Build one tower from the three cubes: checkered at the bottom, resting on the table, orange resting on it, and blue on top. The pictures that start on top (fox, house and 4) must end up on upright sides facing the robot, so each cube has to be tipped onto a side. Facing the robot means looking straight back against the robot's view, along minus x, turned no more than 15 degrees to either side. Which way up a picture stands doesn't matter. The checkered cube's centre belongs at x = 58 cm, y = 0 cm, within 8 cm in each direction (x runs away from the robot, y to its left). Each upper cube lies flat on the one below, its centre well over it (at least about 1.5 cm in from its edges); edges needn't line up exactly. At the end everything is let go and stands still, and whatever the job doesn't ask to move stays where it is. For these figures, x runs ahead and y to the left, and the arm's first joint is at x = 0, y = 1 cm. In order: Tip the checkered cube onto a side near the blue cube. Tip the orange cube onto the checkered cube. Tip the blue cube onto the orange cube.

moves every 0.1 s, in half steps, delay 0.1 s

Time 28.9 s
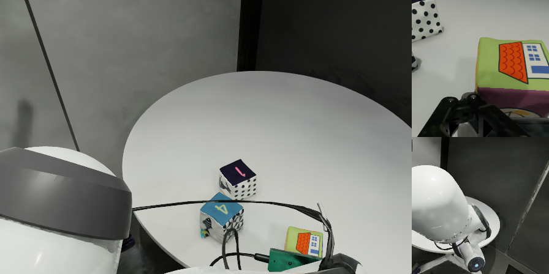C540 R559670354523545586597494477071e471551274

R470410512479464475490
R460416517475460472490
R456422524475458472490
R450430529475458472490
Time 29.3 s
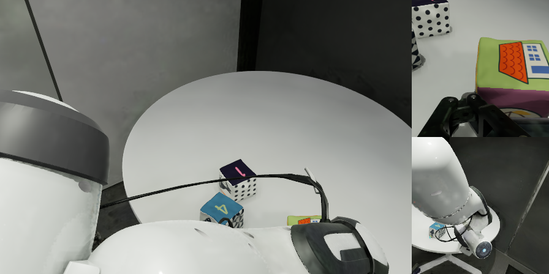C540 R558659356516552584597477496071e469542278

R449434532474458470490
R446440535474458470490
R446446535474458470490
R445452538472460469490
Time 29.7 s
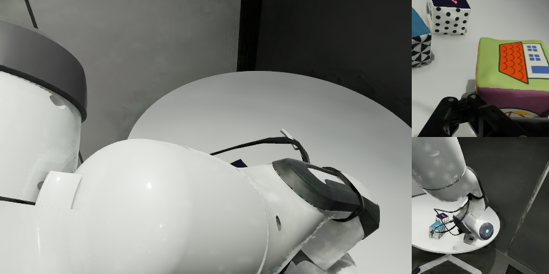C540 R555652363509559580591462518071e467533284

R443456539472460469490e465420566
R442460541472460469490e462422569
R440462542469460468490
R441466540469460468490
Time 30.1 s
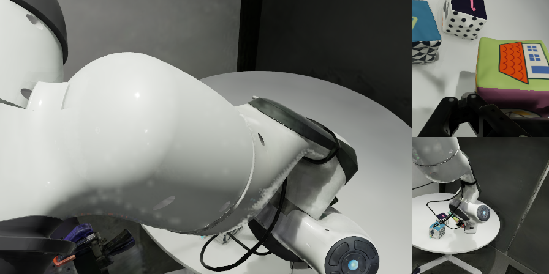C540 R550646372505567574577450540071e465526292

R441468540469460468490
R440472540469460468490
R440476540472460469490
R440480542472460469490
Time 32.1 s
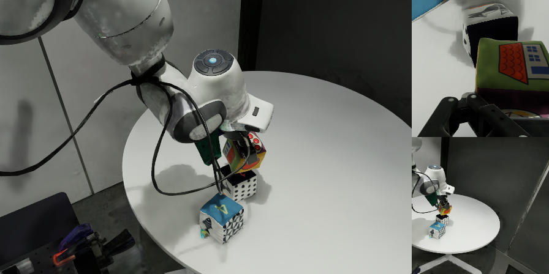C540 R528647413528591531458482589071e450513339

R483520484478478477490
R488518479484484485490
R492520475487490491490
R498524472490494494490
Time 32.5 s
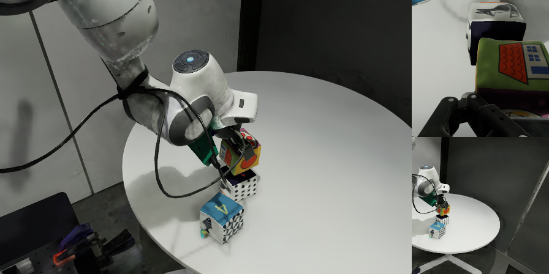C540 R525649414535590528446495584071e445514348

R499528471491496495490
R499526474492498497490
R497526475493500499490
R498524477
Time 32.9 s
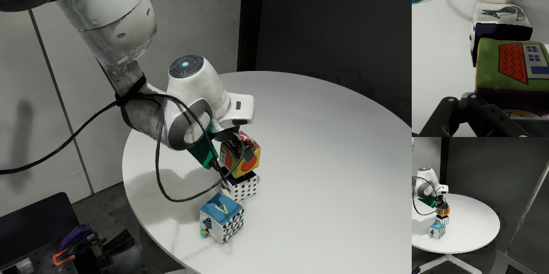C540 R526651414537589526444499583071e445515351

R498520477
R499516476
R501512475
R502508477
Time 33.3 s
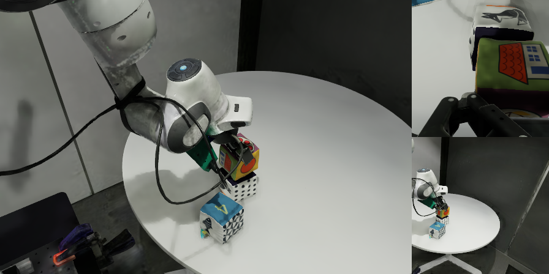C540 R525653414537589526443499582071e445516352

R500508478
R500508478
R498508479
R497506484
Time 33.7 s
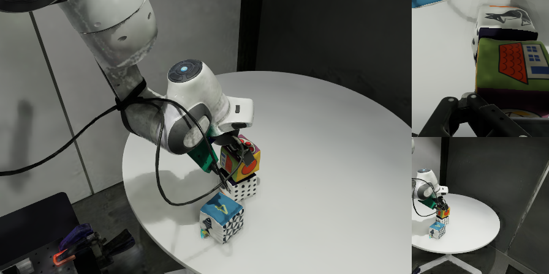C540 R526653412537589525444500583071e445516352

R495504489
R495502494
R496502495
R496500497
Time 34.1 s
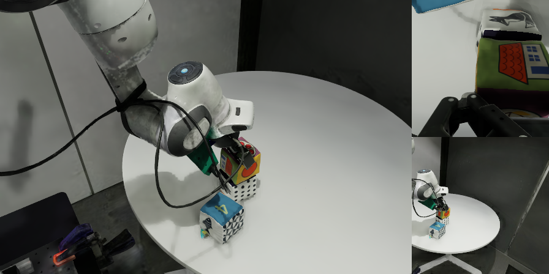C540 R526654411537590525444500583071e445516352

R496500497
hold
hold
hold
hold
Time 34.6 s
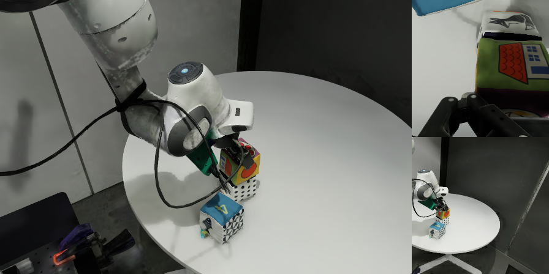C540 R526654411537590524444500583071e445516352

R498496501501500502517
R498496501501500502517
R499496503500500500517
R499496503502500499511
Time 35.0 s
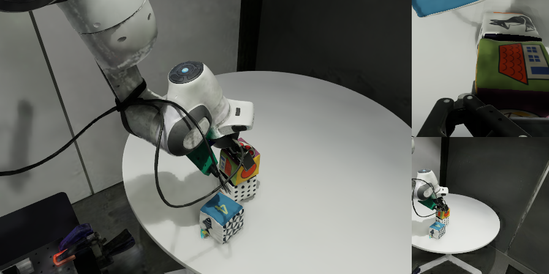C540 R525654411536590524444501583086e445516352

R501496502
hold
hold
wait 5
R500492500
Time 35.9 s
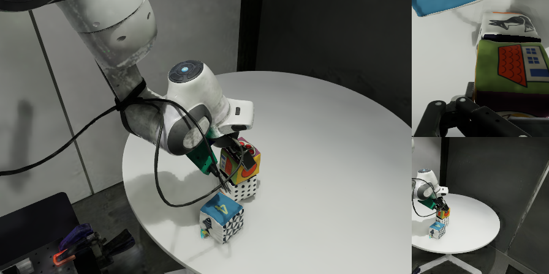C540 R525654411536590524445500583088e445516351

R498484501
R495462498
R491444495
R487430491500500504500
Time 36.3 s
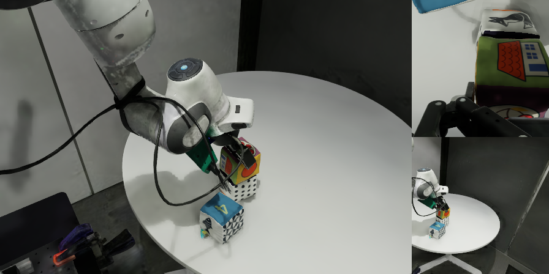C540 R526650411537589525445500583088e443514349

R482422486498502510500
R482428482498508519500
R485438478496512524500
R488458475499518534500
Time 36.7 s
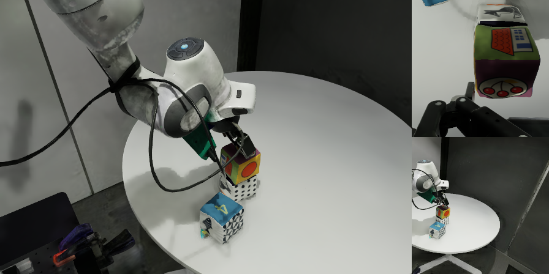C540 R524640410533591525448496585088e439508342

R489474477500522540500
R492488479502522546500
R496494482503524547500
R498500481503524547500
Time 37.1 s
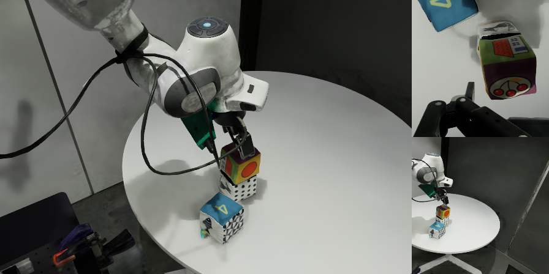C540 R522636404516596521462487592088e438505335

R498502481506524548500
R498506481507524547500
R498508481508524549500
R497514479508524549500
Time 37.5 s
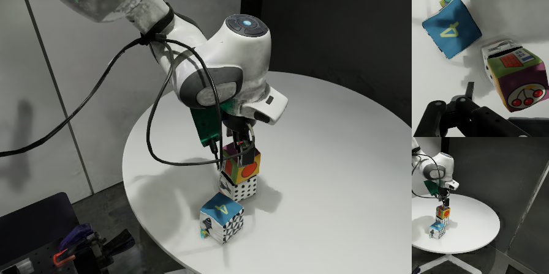C540 R520635396497598520480480596088e440505332

R499520480511524550500
R501524479511526550500
R503528479511526550500
R506528479511528550500
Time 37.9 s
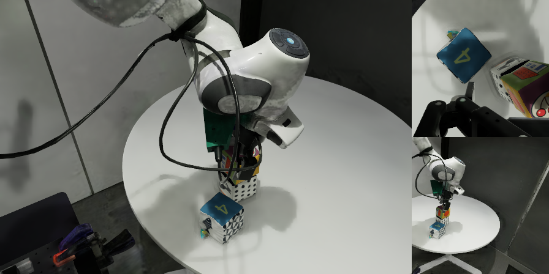C540 R518637388478595523498476597088e445507329

R506530479511528550500
R506530481511530550500
R508532480509530551500
R509534482509532551500
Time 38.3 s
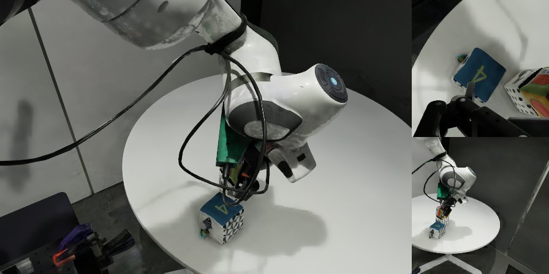C540 R516640380460587529518476595088e452511326

R510534484509532551500
R512536488511532550500e579572497
R513538489510532548500e578578496
R515538495508532549500
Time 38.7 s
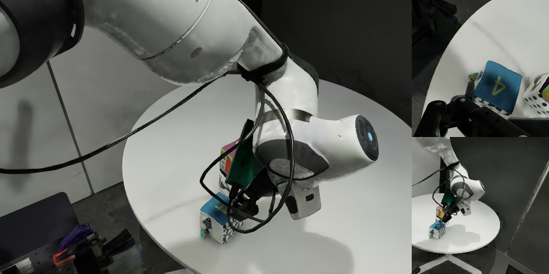C540 R515644372446575539538480591088e461518323

R515538499507530547500
R518530509509522536500
R520530513508520534500
R519526515507520532500
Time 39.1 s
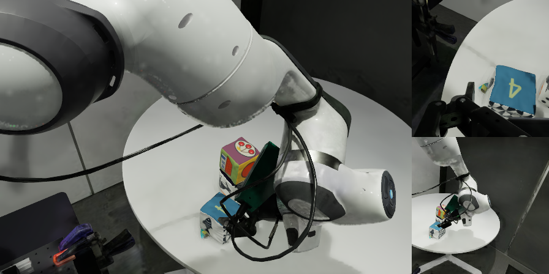C540 R514648369438563546551488585088e468525321

R519524517508520530500
R519522517507516523500
R519522517507516523500
R519520517508516525500
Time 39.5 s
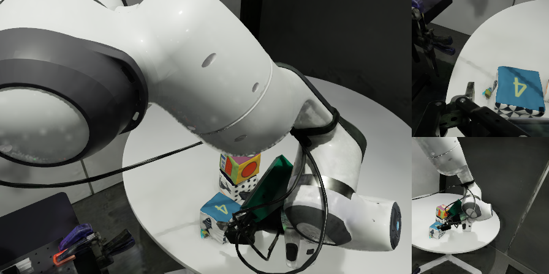C540 R514651368434555552558494581088e472531319

R519520517508516525500
R519522517506516522500
R519522517505514520500
R518518518505510515500
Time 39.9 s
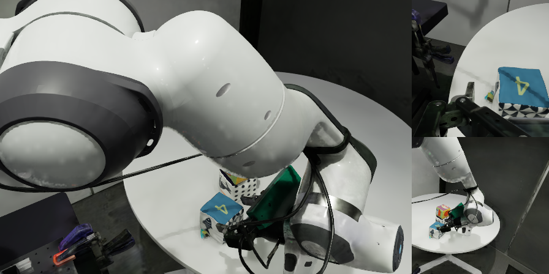C540 R514652367433548556564499577088e475535317

R517512521505508511500
R517508521505506506500
R517506521504506505500
R517506521504504505500
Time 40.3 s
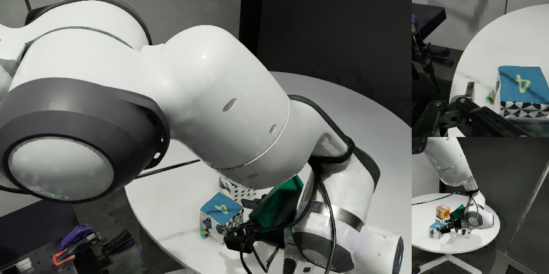C540 R514653368432546558565500576088e476538317

R514508515504502505500
R510510511
R505510506
R502506504
